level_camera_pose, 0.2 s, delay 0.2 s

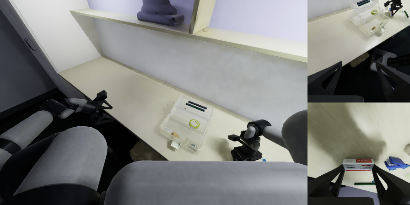R 468 663 217, 6 97 -25, 98 0 20, 70. L -231 483 401, 71 67 21, 32 -4 -95, 90. Base. Camera 682, 0 71 71, 100 0 0
R617666304506597475598500520070 L442621350571567521532496405090 B500500500

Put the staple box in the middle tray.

R618657307506597476598499519060
